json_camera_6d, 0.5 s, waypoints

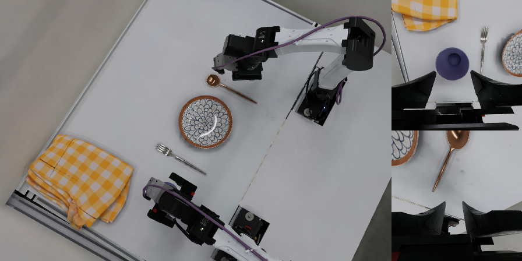R 192 -204 1177, -15 19 97, -8 -98 18, 44. L -80 218 1071, -54 -17 82, 51 -85 15, 95. Camera 1224, -1 -17 -98
{"right": {"position": [0.192, -0.204, 1.177], "rotation": [-0.985, 0.054, -0.166, -0.084, -0.980, 0.179], "gripper": 0.044}, "left": {"position": [-0.080, 0.218, 1.071], "rotation": [-0.672, -0.502, -0.545, 0.508, -0.848, 0.155], "gripper": 0.095}}

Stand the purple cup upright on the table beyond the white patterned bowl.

{"right": {"position": [0.192, -0.204, 1.177], "rotation": [-0.985, 0.054, -0.166, -0.083, -0.980, 0.179], "gripper": 0.044}, "left": {"position": [-0.105, 0.212, 1.114], "rotation": [-0.666, -0.491, -0.562, 0.504, -0.851, 0.146], "gripper": 0.096}}
